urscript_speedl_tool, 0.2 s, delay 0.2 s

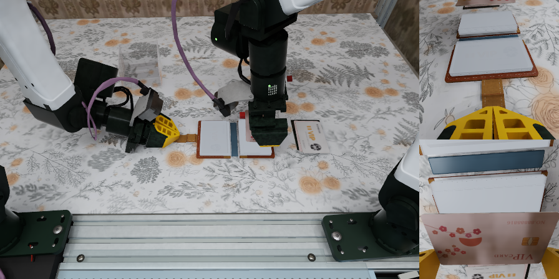R 104 406 371, 12 99 0, 6 -1 100, 84. L -86 444 377, 93 37 -3, -5 4 -100, 0. Camera 457, -2 77 63, 100 2 0

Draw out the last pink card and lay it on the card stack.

speedl(in_tool([-0.155, 0.006, 0.065, -0.02, -0.01, 0.02]), a=5) # right
rq_move(33) # right
speedl(in_tool([0.001, 0.004, 0.003, 0.00, 0.00, 0.00]), a=5) # left
rq_move(255) # left
